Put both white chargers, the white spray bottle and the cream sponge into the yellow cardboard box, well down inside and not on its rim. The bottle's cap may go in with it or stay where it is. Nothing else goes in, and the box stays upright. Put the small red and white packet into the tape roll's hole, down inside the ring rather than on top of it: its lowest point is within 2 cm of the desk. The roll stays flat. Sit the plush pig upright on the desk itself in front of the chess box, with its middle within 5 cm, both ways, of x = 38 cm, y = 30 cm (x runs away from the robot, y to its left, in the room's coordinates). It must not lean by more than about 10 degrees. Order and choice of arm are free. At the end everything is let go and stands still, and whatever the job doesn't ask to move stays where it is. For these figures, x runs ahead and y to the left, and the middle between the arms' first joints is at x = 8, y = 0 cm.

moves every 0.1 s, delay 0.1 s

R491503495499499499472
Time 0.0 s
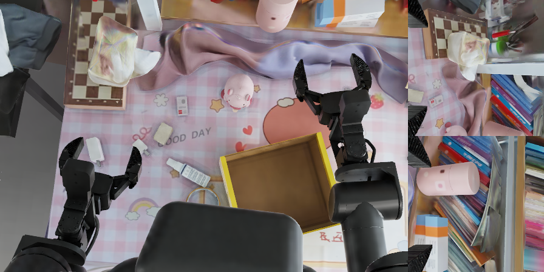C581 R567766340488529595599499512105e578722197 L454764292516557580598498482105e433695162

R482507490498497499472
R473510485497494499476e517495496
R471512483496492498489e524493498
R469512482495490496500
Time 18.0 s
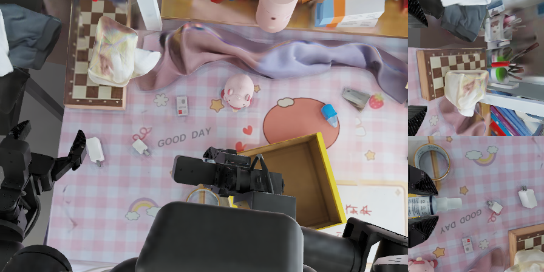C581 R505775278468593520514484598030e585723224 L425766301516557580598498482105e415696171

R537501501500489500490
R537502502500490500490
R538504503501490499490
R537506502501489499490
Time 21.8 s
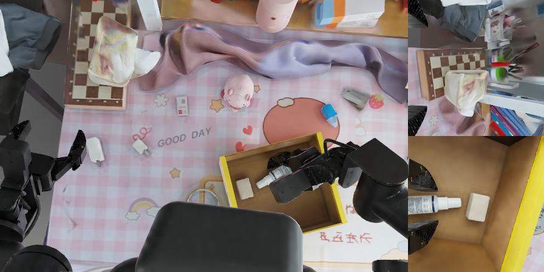C581 R545805276463593498452483586043e619702222 L425766301516557580598498482105e415696171

R496455500510486498500
R493458501511485498500
R485463500511484498511
R480466502512484497511
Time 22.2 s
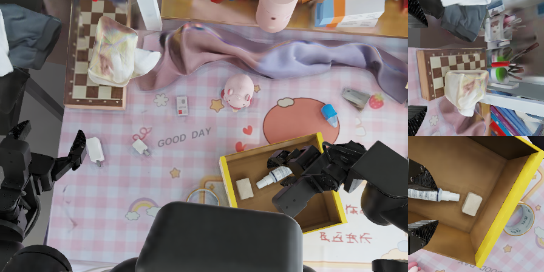C581 R543788276466594504436474572044e625695222 L425766301516557580598498482105e415696171

R473474501511484498509
R469479502510485498500
R466486502510485498500
R463489502511485499500
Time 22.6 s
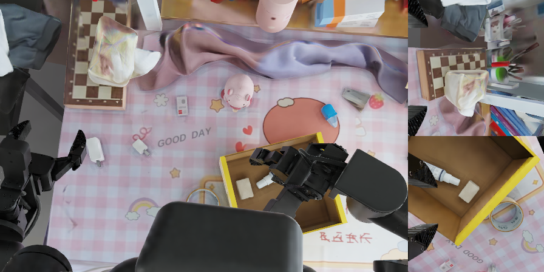C581 R533778278470595512420468551054e622697225 L425766301516557580598498482105e415696171

R463494502510485498500
R463496502510484498500
R464499504511484498500
R465501503511484498500e475520510
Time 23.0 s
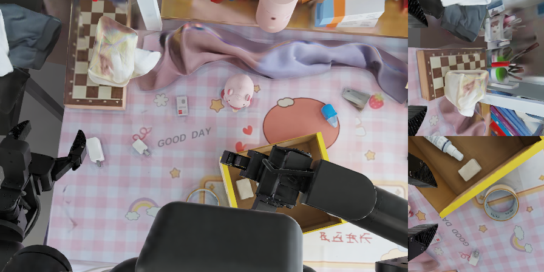C581 R518776280470593521410465527054e614705230 L425766301516557580598498482105e415696171

R465502502510484497500e474519510
R465502503510485497500
R465501504511485498500
R465502503511484498500
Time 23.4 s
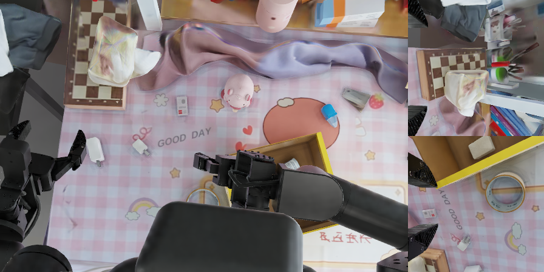C581 R504776282468590528406467500054e604712235 L425766301516557580598498482105e415696171

R465502502511484497500
R465502503511485497500
R464504503510485497500
R465506503510485497500
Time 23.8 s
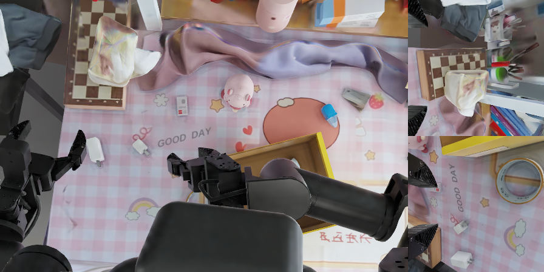C581 R490777284465587535407473474054e594716242 L425766301516557580598498482105e415696171

R466508504511485498500
R468510503511485497500
R471516502510485497500
R471519502510485497500
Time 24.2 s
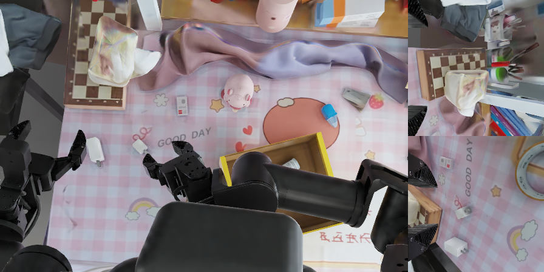C581 R476781286460582540414482451054e584717249 L425766301516557580598498482105e415696171

R486514501506492497500
R492515500504493498500
R493520501506492499500
R494521500506492498500
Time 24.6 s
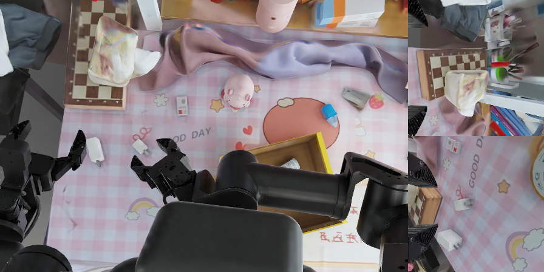C581 R469787287456579543422490438054e578717253 L425766301516557580598498482105e415696171

R497513498503495498500
R499509500502497499500
R500510501503496499500
R501512500503496499500
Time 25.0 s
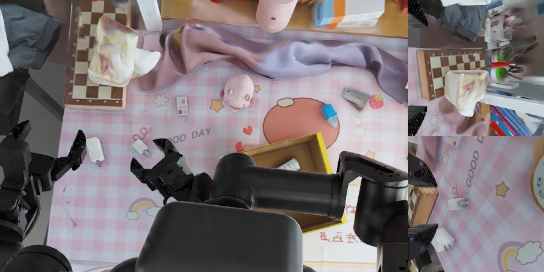C581 R467792287455578543427495432054e577717253 L425766301516557580598498482105e415696171

R501510500502497499500
R501508499502497499500
R500507500502497499500
R500508500502497499500
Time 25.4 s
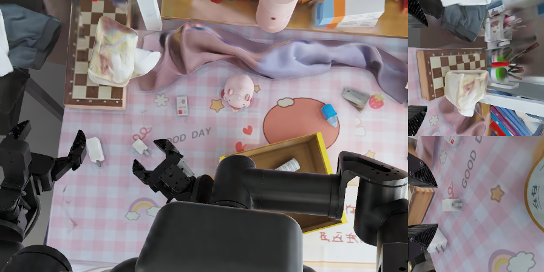C581 R468797287454577544430499428054e576717254 L425766301516557580598498482105e415696171

R500507501502498500500
R500504500
R501502499
hold
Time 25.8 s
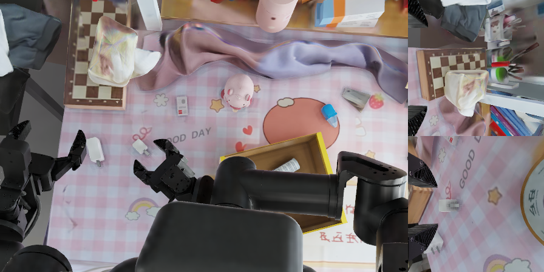C581 R467798287453576544432500427054e575717254 L425766301516557580598498482105e415696171

hold
R494510505
R487519510
R485524513500501499500
R485526514
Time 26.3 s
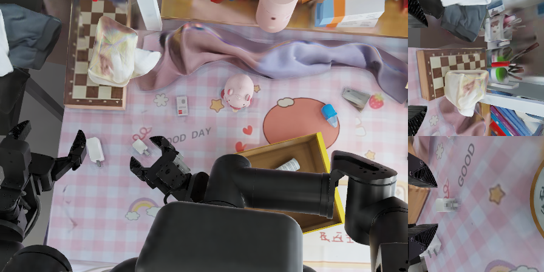C581 R464803290453576544432500427054e571718254 L425766301516557580598498482105e415696171

R491516508
R495511505500501500493
R494512505500501500493
R496509503500500499486
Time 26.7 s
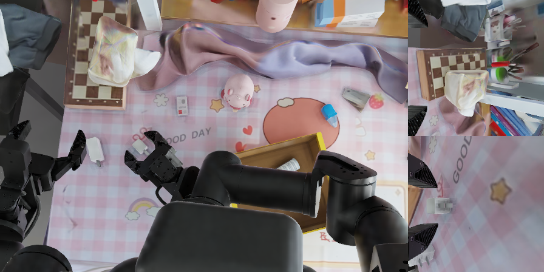C581 R460809294453576545431500428051e564719254 L425766301516557580598498482105e415696171

R499504500500500500486
R500501500500500500486
R501501499499500500486
R501501499499500500486
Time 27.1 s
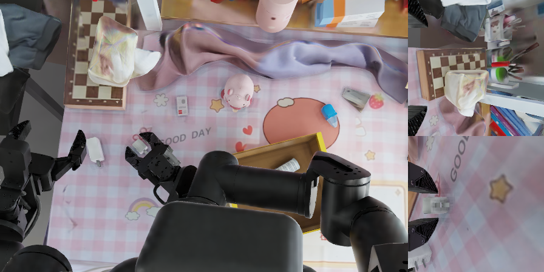C581 R459811295453576545431500428034e562719254 L425766301516557580598498482105e415696171

R501500500500500500486
R501500501500500500486
R501500501500500500486
R500500500500500500493
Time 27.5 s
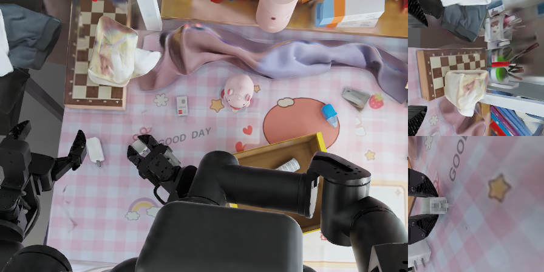C581 R459811295453576545431500428024e562719254 L425766301516557580598498482105e415696171

R500500500500500500493
R500492501500500500493
R500484500
R499475502
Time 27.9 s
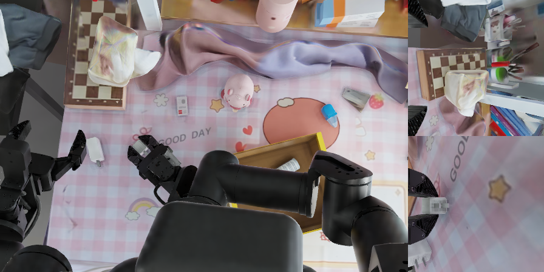C581 R460809294454577544431500428024e563718254 L425766301516557580598498482105e415696171

R499471501
R498481502
R498492501
hold
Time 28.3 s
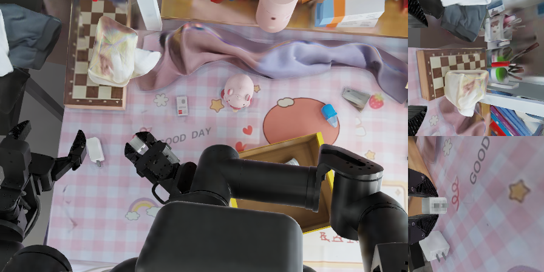C581 R459801295453576545431500428024e566717256 L425766301516557580598498482105e415696171

hold
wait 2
R502482499499502499490
R503465499498504498490
R509457496498505499490
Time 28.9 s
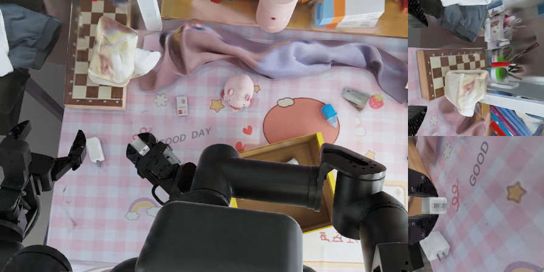C581 R461797294456578544429500429024e568717257 L425766301516557580598498482105e415696171

R520461492497505499490
R526474488497504499490
R526481487497504499490
R528488484497504499490
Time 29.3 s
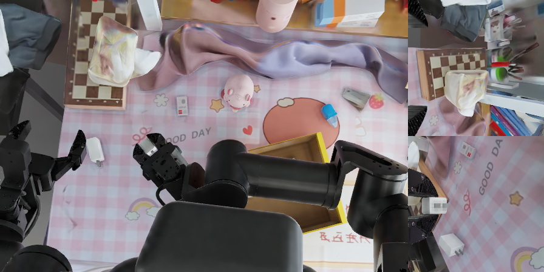C581 R469783290461581544424499435024e575716256 L425766301516557580598498482105e415696171

R528489485497504499490
R530492484497504499490
R530493485497504499490
R531495484497505498490
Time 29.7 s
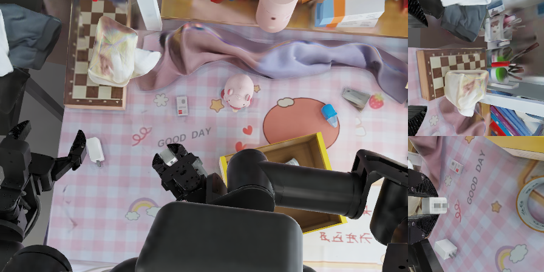C581 R481779284465583543421498439024e585715252 L425766301516557580598498482105e415696171

R530495484497505498490
R530495483497504499490
R530495484497505499490
R531495484496505498490
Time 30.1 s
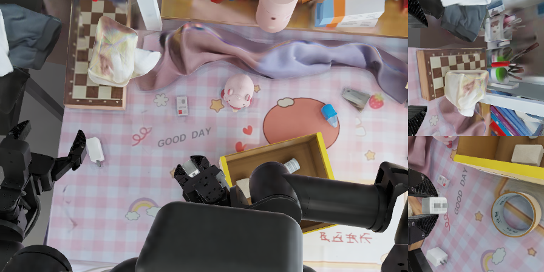C581 R494777278470586542417498445024e595714247 L425766301516557580598498482105e415696171

R530495484496504498490
R531495485497505499490
R531496484497505499490
R532496483497505498490
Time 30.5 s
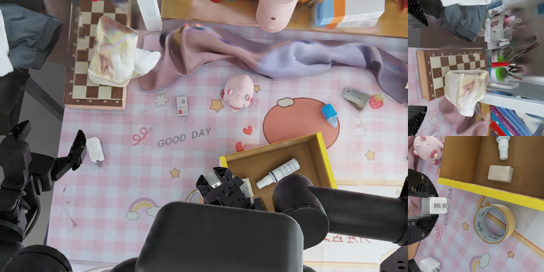C581 R506775271475588540413497451024e605710241 L425766301516557580598498482105e415696171

R531496484497505498490
R530499484497504498490
R531501484497504498490
R531505484497504499490
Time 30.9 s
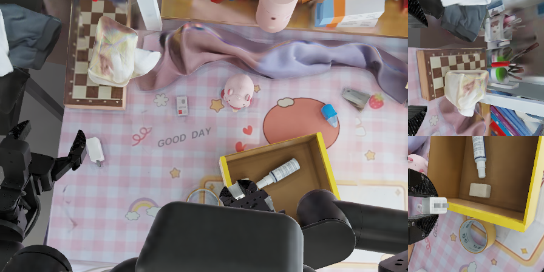C581 R519774265480590538410498457024e614704235 L425766301516557580598498482105e415696171

R530509484497505499490
R528517484496505498490
R524522484496504498490
R520528488497504497490
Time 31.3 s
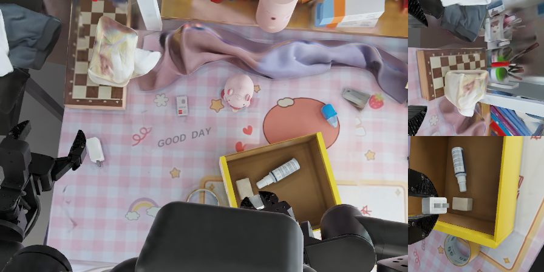C581 R531780259484592535407498464024e621698228 L425766301516557580598498482105e415696171

R516532489496504497490
R510535492496504498490
R506535495497504499490
R503522496e494508492
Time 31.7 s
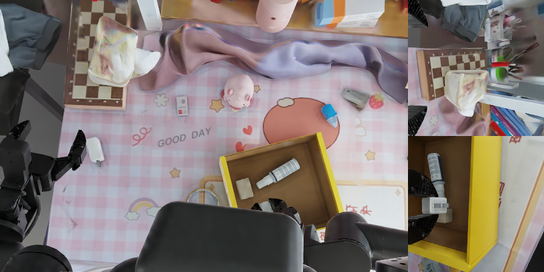C581 R536791257489594532405499469024e621699226 L425766301516557580598498482105e415696171

R501519496498502499490e493509493
R499521498
R500522499499502499490
R501513498
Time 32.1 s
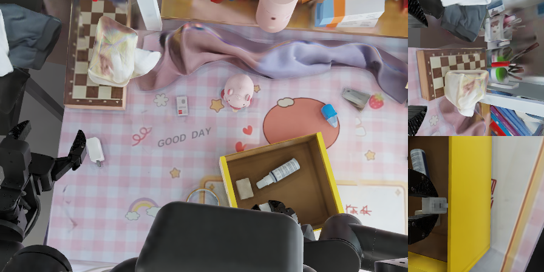C581 R537800256491595531404500471024e619702224 L425766301516557580598498482105e415696171

R499511497
R498512498
R499512497
R499509498
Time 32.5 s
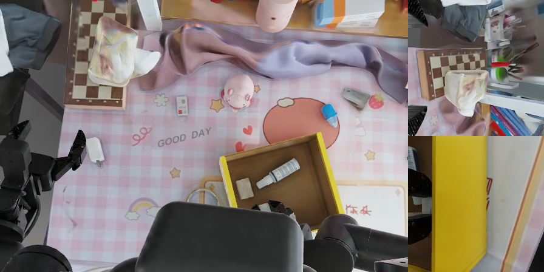C581 R537805256492595531404500472024e617704224 L425766301516557580598498482105e415696171

R499508497
R498508498
R498509497
R499508498
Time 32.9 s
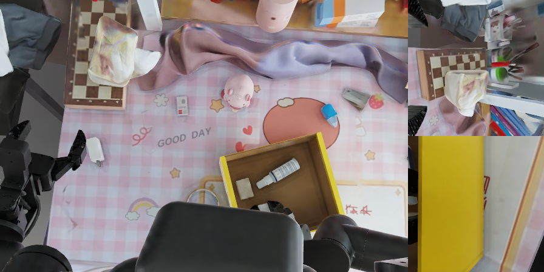C581 R537808256492595531404500472024e616705224 L425766301516557580598498482105e415696171

R499505497
R499502498
R498501498
R498501498
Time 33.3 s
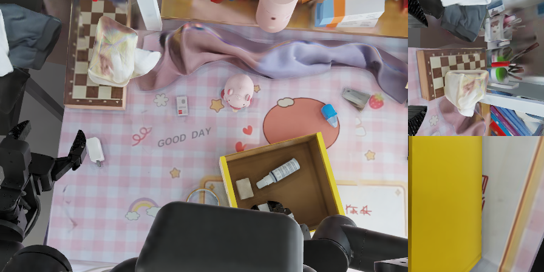C581 R537809256492595530404500472024e615706224 L425766301516557580598498482105e415696171

R498501498
R499500498
hold
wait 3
R500499500500500500514 L504508494500498500460
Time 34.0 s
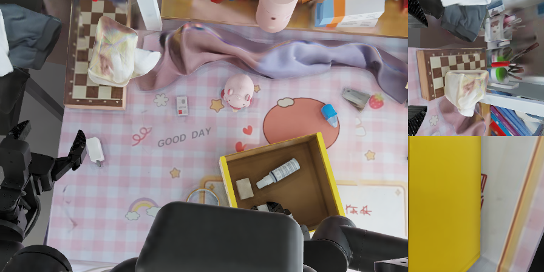C581 R537809256491595530404500472024e615706223 L425766301516557580598498482105e415696171

R500499500500500500513 L508516488499496500460
R500490500500500500511 L512525481497493499460
R501481500 L512526480498490500470
R503471505 L513524482498490499487
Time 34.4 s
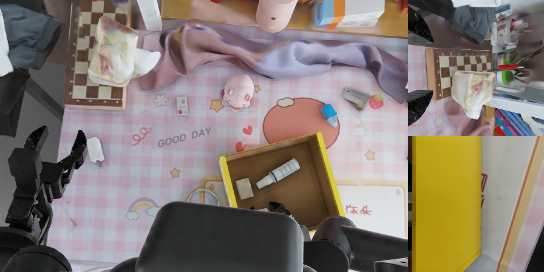C581 R536807255491595530404500472035e616705224 L427773296509558581599499490065e420696168

R505466510 L512521484498492499494e505499497
R506464514 L509518487498492500500e499498499
R503478510 L508513490498497499500
R508483516 L510515489498494499500
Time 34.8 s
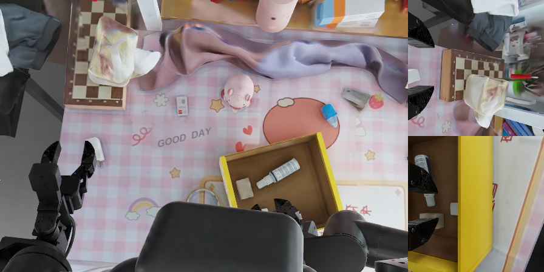C581 R538794257491595530404500472036e621699225 L430780290499560580600499502057e424697167

R514481521 L509520484498490500500
R512484521 L512517487498493499500e499501501
R512486521 L510517488498493500500e494502504
R515486523 L512521485498491500500
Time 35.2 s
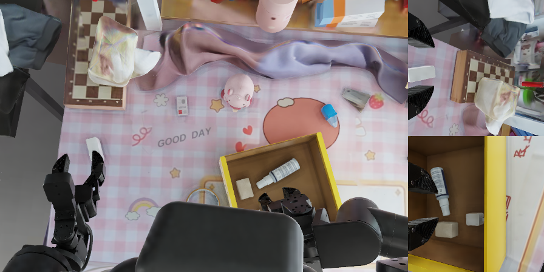C581 R542788263491595529404500472036e624694227 L433787285490562578599500513056e428698166

R519484533501501499540 L517528479498489499500
R519485533501500500540 L515527480498489499500e512509505
R519486533502500500540 L509517488498494499500e492506507
R522488533502501499540 L505506498
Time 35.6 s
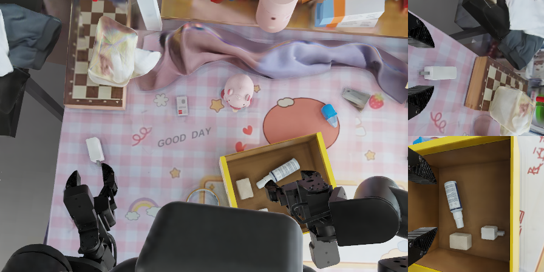C581 R549783273490595529404499472070e628688230 L437796277479564574596500528056e432701167

R521489532501500499530 L501500502
R522488533501500499519 Le485501506
R521488534501501499507 Le482500507
R521488533 L502500501
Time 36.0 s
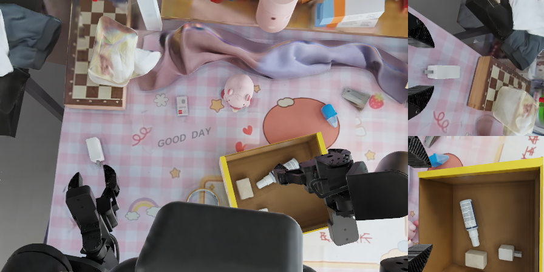C581 R557779283491595529404499472105e630682233 L437797277479565573596500528056e428701169

R521488533
R522488533
R522488533 Le486500506
R521488532 Le485500506
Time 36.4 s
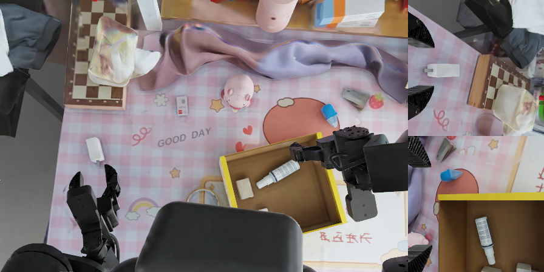C581 R565775295491595529404500472106e631678235 L438797277479565573596500528056e426701169

R521488532
R519488529
R513491521
R510493517
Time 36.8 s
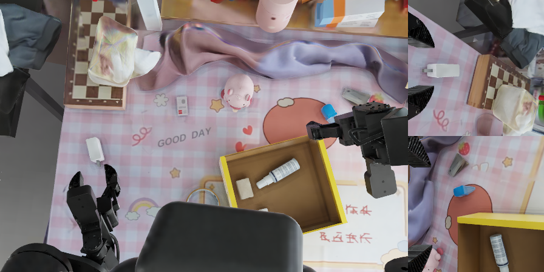C581 R573771305492595529404500472106e632675238 L438797277479565573596500527056e424701171

R508494515
R508493516 Le492500504
R506494513 Le493500504
R505496510
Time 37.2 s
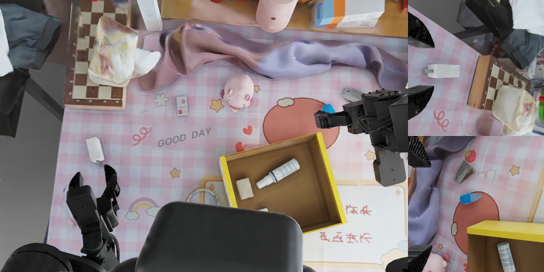C581 R577769310492595529404500472106e631675239 L438797277479565573596500528056e422701171

R504496509
R504496508
R504496508e499503499
R504497508e499504500
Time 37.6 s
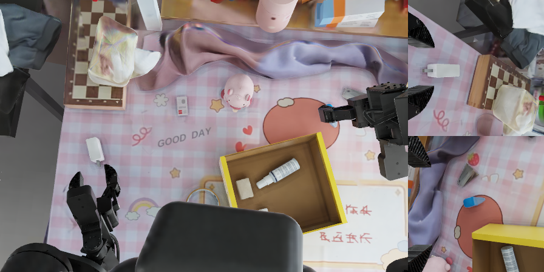C581 R579768312492595529404500472106e631675240 L438797277479565573596500527056e422701171

R503498506
R502498504
R500498503
R499498502
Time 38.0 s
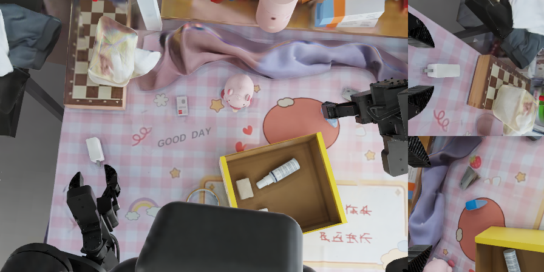C581 R580767314492595529404500473106e631675240 L438797277479565573596500527056e422701172

R500499502
R500499502
R500499502
hold
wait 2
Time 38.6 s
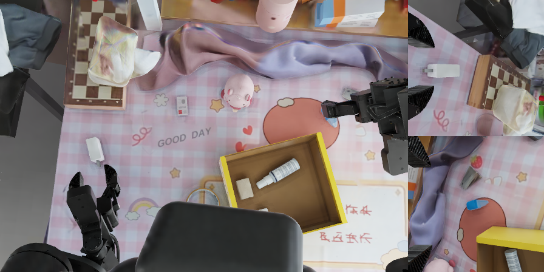C581 R580767314492595530404500473106e631675241 L438797277479565573596500527056e421702173

hold
L498506510497500499500
L497511519493500498500
L494511528492499498500
L495513529492499497500
L494515528494500498500
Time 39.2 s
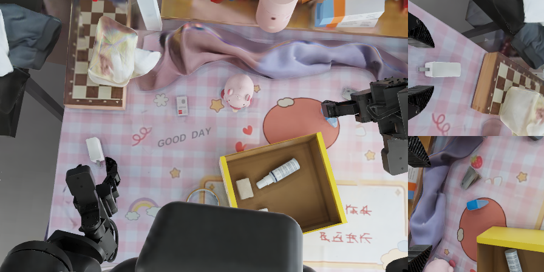C581 R580767315492595530404500473106e631675241 L437803283481573565596500528056e420706178

L492517525496500499500
L493516518498500500493
L495512514500499500493
L499507506500500500486
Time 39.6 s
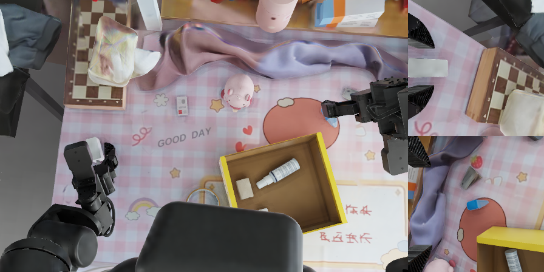C581 R580767315492595530404500473106e631675241 L435810292481577561596500529052e421712187

L501502502501500500486
L501500500500500500486
L501500499500500500486
L501500500500500500486
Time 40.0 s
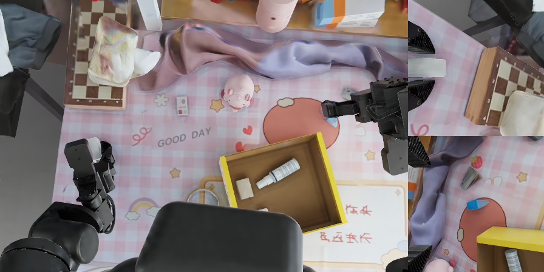C581 R580767315492595530404500473106e631675241 L435810293481577561596500529037e421713188

L501500500500500500486
L501500500500500499486
L500500500500500500486
L499500500500500500493
